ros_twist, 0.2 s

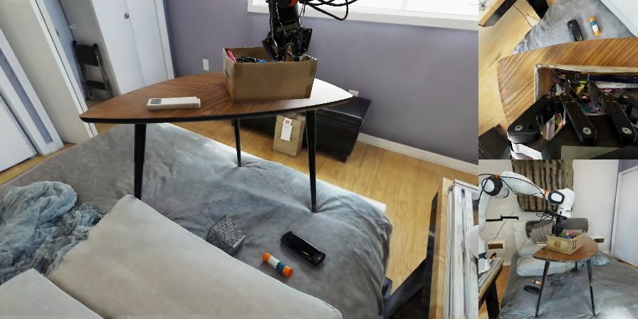R 584 -92 80, -30 2 -95, 61 77 -18, 31. Camera 291 546 259, 48 -65 -59, -80 -60 1

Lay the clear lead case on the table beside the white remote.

twist: {linear: {x: -0.004, y: 0.001, z: -0.001}, angular: {x: 0.00, y: 0.00, z: 0.00}}
gripper: {position: 0.031}
